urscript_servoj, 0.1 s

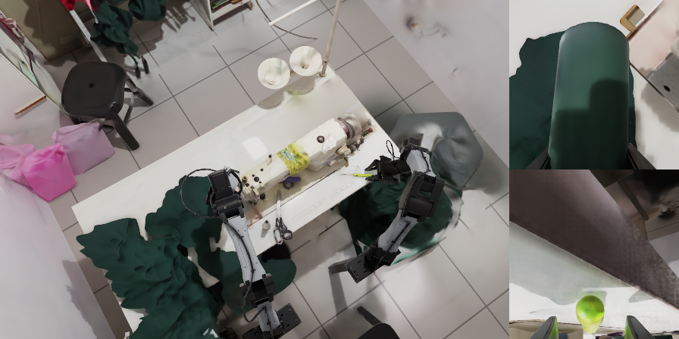R joints -51 119 75 -60 -36 69, 275 -414 22, 34 53 -78, -82 56 2, 36. L joints -12 119 125 -72 -5 36, 475 142 215, 41 0 -91, -67 -68 -31, 36. Camera 153 208 1535, 24 -16 -96, -54 -84 0
servoj([-0.8946, 2.0800, 1.3149, -1.0540, -0.6343, 1.2014]) # right
rq_move(161) # right
servoj([-0.2131, 2.0760, 2.1801, -1.2578, -0.0912, 0.6322]) # left
rq_move(160) # left

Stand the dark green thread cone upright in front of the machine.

servoj([-0.9224, 2.0250, 1.3887, -1.1673, -0.6167, 1.1791]) # right
servoj([-0.3011, 1.9333, 2.1104, -1.4642, -0.3064, 0.7845]) # left
rq_move(186) # left
